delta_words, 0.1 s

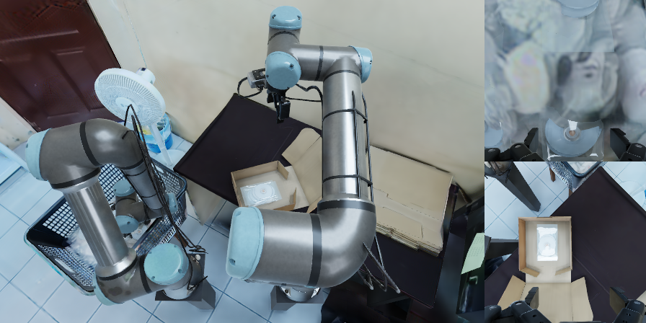R 93 662 612, 0 100 0, -26 0 96, 87. L -498 1212 414, -11 98 -19, 53 22 82, 87. Camera 1064, -2 84 54, 100 2 0

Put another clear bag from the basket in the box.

R right 0 close 1 L left 3 down 23 near 5 tipaway 1 tipleft 1 close 40
